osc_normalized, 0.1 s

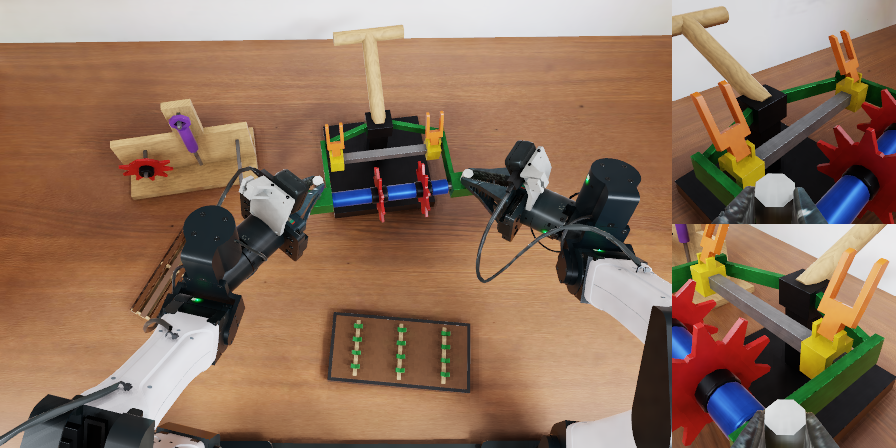R 385 -143 154, 57 79 -22, 81 -58 0, 13. L 358 85 187, 74 -64 -18, -66 -75 -1, 13. Camera 25 41 881, 37 2 -93, 0 -100 -2

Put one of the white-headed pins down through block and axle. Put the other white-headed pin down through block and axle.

[0.000, 0.000, 0.000, 0.000, 0.000, 0.000, 1.00, 0.001, -0.001, 0.008, -0.002, -0.006, -0.001, 1.00]
